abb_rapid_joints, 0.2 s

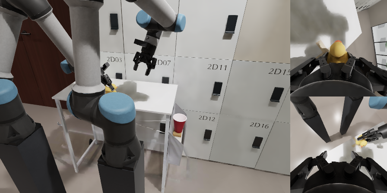R joints -197 -82 106 -90 -81 190, 440 -208 216, -34 27 -90, 50 86 7, 85. L joints -207 -61 125 -164 -128 -1, 445 -7 72, -16 -62 -77, -45 -65 61, 64. Camera -460 -460 576, 85 22 -48, 24 -97 -1
T_ROB_R: MoveAbsJ [-197.4,-82.1,106.5,-90.5,-81.1,189.8], vmax, fine, tool0;
T_ROB_R: g_MoveTo 84.8;
T_ROB_L: MoveAbsJ [-207.4,-61.5,125.0,-164.4,-128.5,-1.3], vmax, fine, tool0;
T_ROB_L: g_MoveTo 64.3;

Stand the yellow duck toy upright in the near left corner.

T_ROB_R: MoveAbsJ [-200.6,-85.6,108.8,-90.6,-83.1,187.2], vmax, fine, tool0;
T_ROB_R: g_MoveTo 84.9;
T_ROB_L: MoveAbsJ [-200.9,-52.4,119.5,-154.7,-150.5,7.6], vmax, fine, tool0;
T_ROB_L: g_MoveTo 24.4;
